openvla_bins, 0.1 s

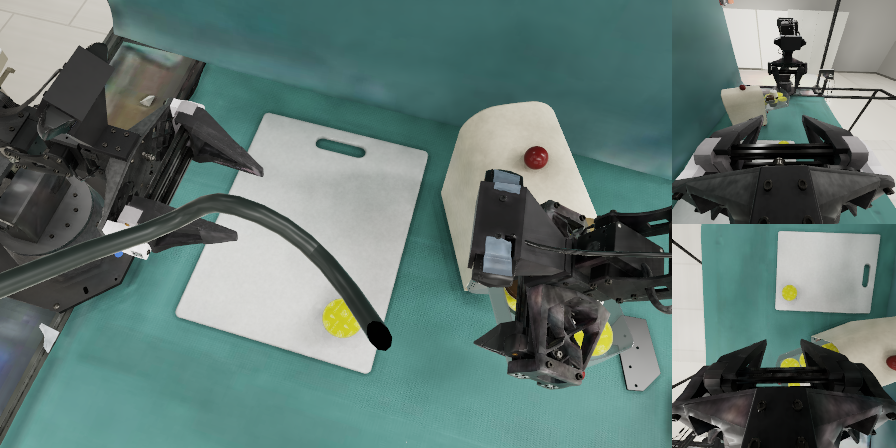R 146 83 531, -42 34 85, 22 -86 45, 57. L -91 -23 518, 96 28 -3, -27 85 -46, 66. Camera 737, 0 -45 -89

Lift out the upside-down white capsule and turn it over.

133 125 128 128 127 128 217 128 128 128 128 128 128 255
